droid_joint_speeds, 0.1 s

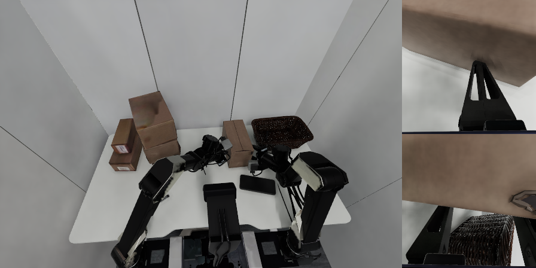R joints 5 110 -24 -64 24 -89, 397 -228 80, 81 48 -34, 38 2 92, 58. L joints -45 131 -90 -8 -10 23, 395 -102 78, 47 -69 -56, -88 -40 -25, 0. Camera -106 36 799, 66 -2 -75, -6 -100 -3

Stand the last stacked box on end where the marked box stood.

[0.02, -0.13, -0.06, 0.12, 0.02, -0.01, 0.40, 0.02, -0.04, -0.13, 0.19, 0.01, 0.01, 1.00]
